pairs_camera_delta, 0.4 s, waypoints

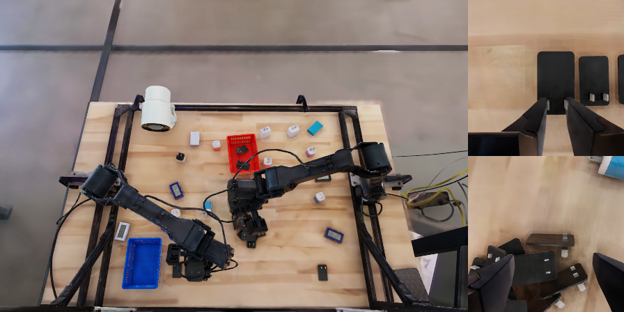R 25 196 981, -37 58 73, -26 -82 52, 61. L -105 337 932, -1 63 78, -100 -2 0, 14. Camera 1041, 1 -41 -91

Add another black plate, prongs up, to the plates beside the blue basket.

R: position x=-15 y=+24 z=+27 rotation rx=-1.2 ry=-0.3 rz=-0.7 grip=+1 | L: position x=-2 y=+11 z=+26 rotation rx=-0.6 ry=+0.3 rz=-0.7 grip=-7
